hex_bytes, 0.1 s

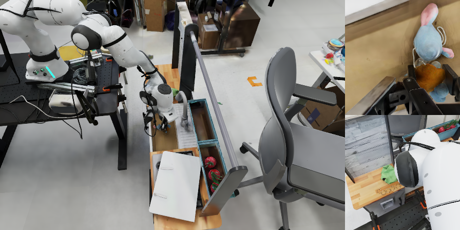R -42 1067 720, -1 100 0, 20 0 98, 40. Camera 1160, 0 79 61, 100 0 0

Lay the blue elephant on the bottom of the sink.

8008008008147FC8001A6
